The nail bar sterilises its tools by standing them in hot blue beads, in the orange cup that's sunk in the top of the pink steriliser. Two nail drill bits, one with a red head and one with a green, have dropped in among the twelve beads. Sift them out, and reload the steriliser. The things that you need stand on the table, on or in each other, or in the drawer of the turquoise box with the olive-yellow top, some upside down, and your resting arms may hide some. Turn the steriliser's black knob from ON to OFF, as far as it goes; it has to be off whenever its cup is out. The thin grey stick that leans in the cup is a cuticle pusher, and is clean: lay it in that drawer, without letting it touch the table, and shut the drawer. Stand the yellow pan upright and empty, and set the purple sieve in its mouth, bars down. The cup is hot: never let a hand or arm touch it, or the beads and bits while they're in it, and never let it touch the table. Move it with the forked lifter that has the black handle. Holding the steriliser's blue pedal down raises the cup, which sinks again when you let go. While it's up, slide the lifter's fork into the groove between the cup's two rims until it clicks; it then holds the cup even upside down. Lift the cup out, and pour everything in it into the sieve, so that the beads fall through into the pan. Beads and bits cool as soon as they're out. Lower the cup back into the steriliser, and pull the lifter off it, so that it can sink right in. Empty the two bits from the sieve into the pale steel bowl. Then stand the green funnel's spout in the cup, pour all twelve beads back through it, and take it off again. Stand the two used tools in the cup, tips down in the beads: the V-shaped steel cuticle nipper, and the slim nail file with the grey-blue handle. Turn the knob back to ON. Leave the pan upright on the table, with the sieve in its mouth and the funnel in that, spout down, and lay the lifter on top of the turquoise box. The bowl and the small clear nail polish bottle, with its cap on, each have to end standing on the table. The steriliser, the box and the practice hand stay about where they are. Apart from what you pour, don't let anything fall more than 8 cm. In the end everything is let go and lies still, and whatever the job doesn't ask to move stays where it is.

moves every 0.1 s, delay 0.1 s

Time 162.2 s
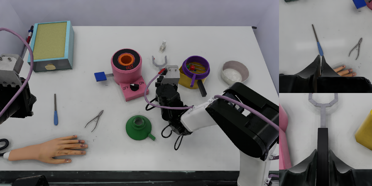C560 R524678365496530595600503503018 L423630324506556583600501493000

R510514491499503496490
R510515491498503496490
R509513492498503496490
R506507495499502497490
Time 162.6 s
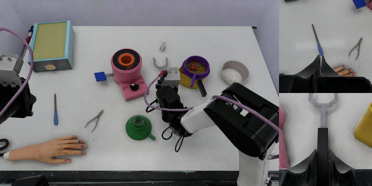C560 R525680364497531595600501502018 L423630324506556583600501493000

R503502498
R502502499
R501502499
R501502499
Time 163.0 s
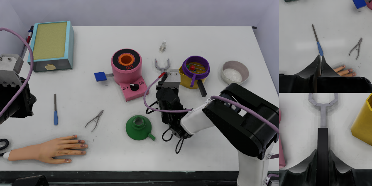C560 R526680363499531595600500500018 L423630324506556583600501493000

R501502499
R501502499
R501502499
R501502499
R501502499
R501502499
R501502499
R500502500
R500502500
R500502500
R500502500
R500502500
R500502500
R500502500499500500517
R500502500499500500517
R500502500499500500516
hold
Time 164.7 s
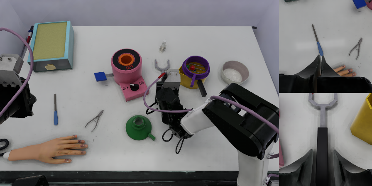C560 R526681363500531595600500500032 L423630324506556583600501493000

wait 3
R499490500
R499479500
R501460498499499499500
R501442498498500499500
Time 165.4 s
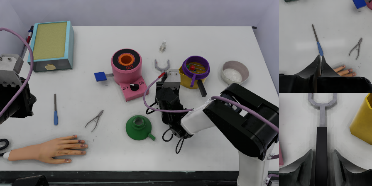C560 R527681362500533594600498500034 L423630324506556583600501493000

R503423500500502501500
R505415501501504502500
R521434499501509502500
R537457496499514502500
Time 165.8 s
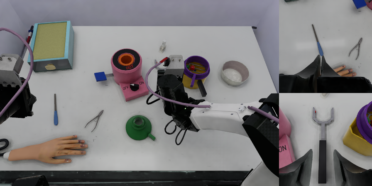C560 R526660362500533594600499500034 L423630324506556583600501493000

R539479496498515501500
R542488497499517501500
R538487497501516501500
R536484498503516502500
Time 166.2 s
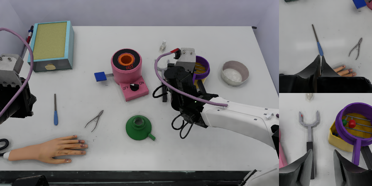C560 R536655361511537592599497490034 L423630324506556583600501493000

R535483498504515503500
R530485498504513503500
R527487498504511503500
R523488498504510502500
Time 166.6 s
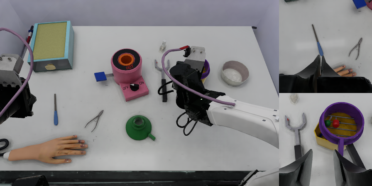C560 R543654361520537591598497480034 L423630324506556583600501493000

R521489497504509502500
R519488498504509502500
R519488498504509502500
R520488498505509502500
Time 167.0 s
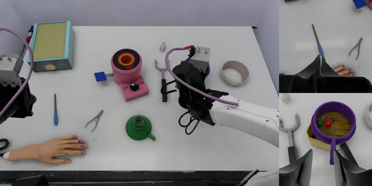C560 R547654360524538589597497475034 L423630324506556583600501493000

R518487498505508502500
R514487499505507502500
R511487499505506502500
R509487499505505502500
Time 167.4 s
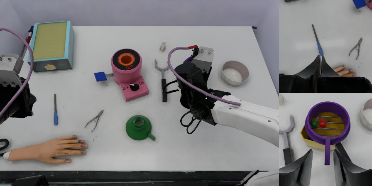C560 R549654360527538588596497472034 L423630324506556583600501493000

R509487500505505502500
R509487500505504502500
R508489500504504502500
R505492500503503501500
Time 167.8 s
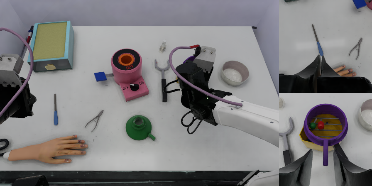C560 R550653360529537588595498470034 L423630324506556583600501493000

R502497501
hold
hold
R498501501
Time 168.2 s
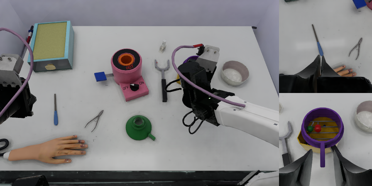C560 R552651360531535588594500467034 L423630324506556583600501493000

R498501501
R498501501
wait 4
R499502500
R499502500
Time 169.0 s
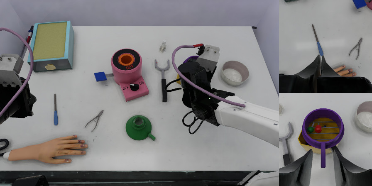C560 R552651360531534589594500467034 L423630324506556583600501493000

R499502500
R499502500
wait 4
R499510500500499500500
R498518500500498500500
R498523499
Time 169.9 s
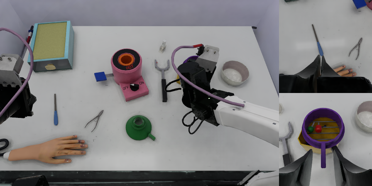C560 R552652360531534589594500467034 L423630324506556583600501493000

R497521500
R496513502
R496509503502498502500
R496508502
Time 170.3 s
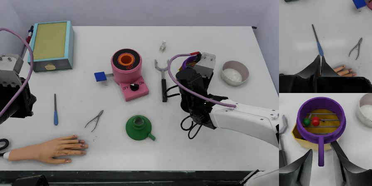C560 R553659359531535588594499467034 L423630324506556583600501493000

R497508502
R497507502
R497507501
R497508501
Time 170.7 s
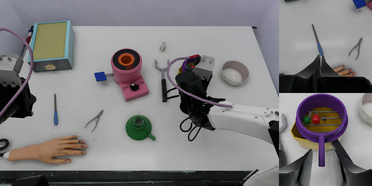C560 R552662360531535588594500467034 L423630324506556583600501493000

R496506500
R497504501
R497501500
R497500500
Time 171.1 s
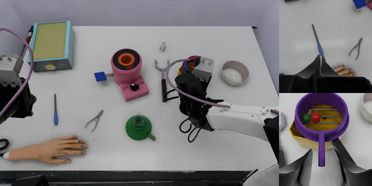C560 R552663360531535589594500467034 L423630324506556583600501493000

R497501500
R498501500
R498501500
hold
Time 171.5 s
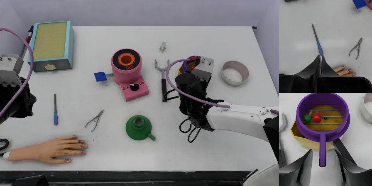C560 R552663360530534589595501468034 L423630324506556583600501493000

hold
hold
hold
hold
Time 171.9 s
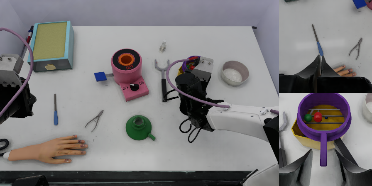C560 R552664360529535589595500469034 L423630324506556583600501493000

R501500500500500500466
R501500500500500500466
R500500500500500500479
R499500500500500500490
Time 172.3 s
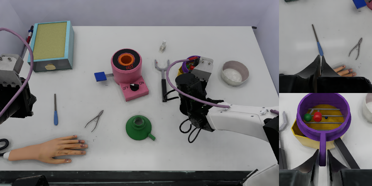C560 R552664360529535589595500469010 L423630324506556583600501493000

R499500500500500500490
R500500500500500500490
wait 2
R500494500
R501488500
R501474500
R500460500
R499455500
R498455503
